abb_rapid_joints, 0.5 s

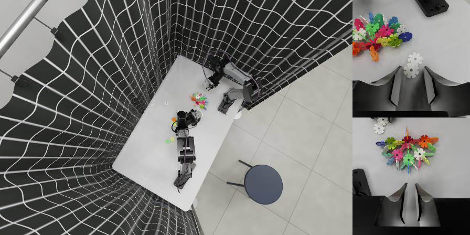R joints -23 69 43 -74 -43 -102, 168 -282 91, 16 68 -72, 97 -25 -1, 15. L joints -54 113 45 33 54 30, 132 -93 18, -38 -86 -34, -91 41 1, 44. Camera 118 252 1385, 10 -18 -98, -85 -52 1
T_ROB_R: MoveAbsJ [-22.9,68.9,43.3,-73.7,-43.5,-102.2], vmax, fine, tool0;
T_ROB_R: g_MoveTo 15.2;
T_ROB_L: MoveAbsJ [-54.1,113.4,44.9,32.6,54.3,29.9], vmax, fine, tool0;
T_ROB_L: g_MoveTo 43.9;

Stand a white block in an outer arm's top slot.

T_ROB_R: MoveAbsJ [-22.5,67.6,43.7,-73.1,-42.0,-97.8], vmax, fine, tool0;
T_ROB_R: g_MoveTo 15.3;
T_ROB_L: MoveAbsJ [-54.0,113.1,45.0,34.0,54.4,29.6], vmax, fine, tool0;
T_ROB_L: g_MoveTo 0.0;
